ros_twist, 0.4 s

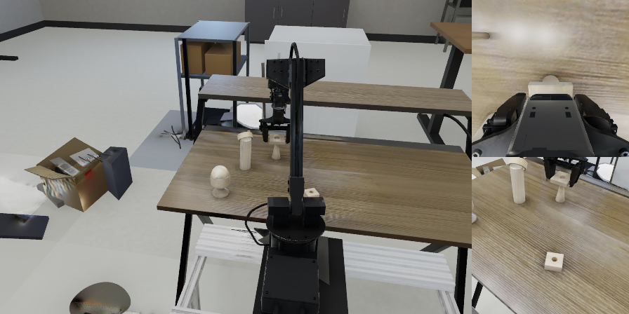R 379 60 64, 2 0 -100, 9 -100 1, 50. Camera -534 18 548, 84 15 -52, 17 -99 0

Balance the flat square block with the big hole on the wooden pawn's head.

twist: {linear: {x: 0.000, y: -0.002, z: 0.074}, angular: {x: 0.01, y: -0.05, z: 0.00}}
gripper: {position: 0.050}
